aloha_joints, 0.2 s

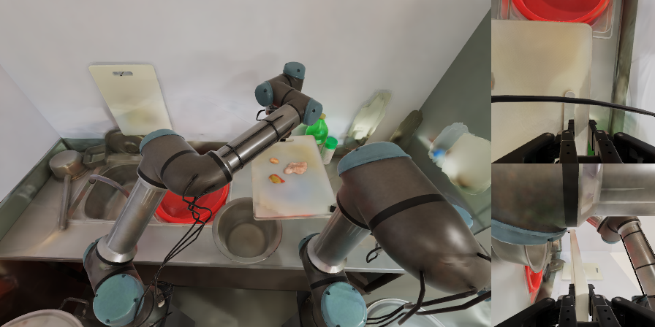R joints 11 -90 129 -39 -60 -90, 274 -328 259, 32 95 0, 0 0 100, 18. L joints 43 -45 38 -83 -90 37, 632 -184 267, 1 0 -100, 99 10 1, 21. Camera -111 -42 928, 66 2 -75, 3 -100 1
[0.745, -0.789, 0.664, -1.446, -1.566, 0.641, 0.24, 0.189, -1.566, 2.248, -0.685, -1.055, -1.569, 0.20]

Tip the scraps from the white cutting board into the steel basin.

[0.756, -0.784, 0.658, -1.443, -1.566, 0.659, 0.00, 0.213, -1.577, 2.260, -0.684, -1.027, -1.569, 0.00]
